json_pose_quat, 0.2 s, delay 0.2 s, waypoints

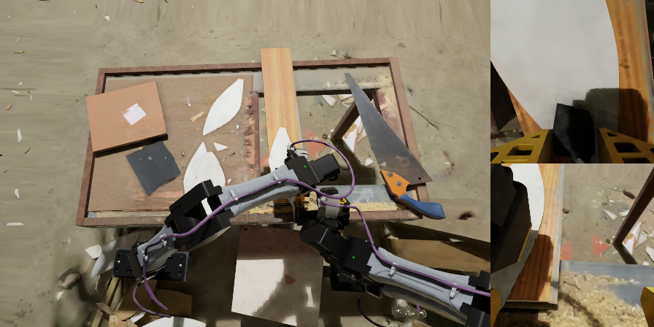R 201 -159 57, 82 9 -56, 13 -99 4, 93. L 255 -75 37, 24 2 -97, -11 -99 -5, 28. Camera 32 38 898, 30 2 -95, 6 -100 0
{"right": {"position": [0.201, -0.159, 0.057], "rotation": [0.013, -0.880, -0.068, -0.469], "gripper": 0.093}, "left": {"position": [0.255, -0.075, 0.037], "rotation": [0.019, -0.991, 0.056, -0.120], "gripper": 0.028}}

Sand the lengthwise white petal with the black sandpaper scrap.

{"right": {"position": [0.203, -0.163, 0.060], "rotation": [0.013, -0.873, -0.053, -0.484]}, "left": {"position": [0.259, -0.081, 0.049], "rotation": [0.001, -0.989, 0.054, -0.138], "gripper": 0.024}}
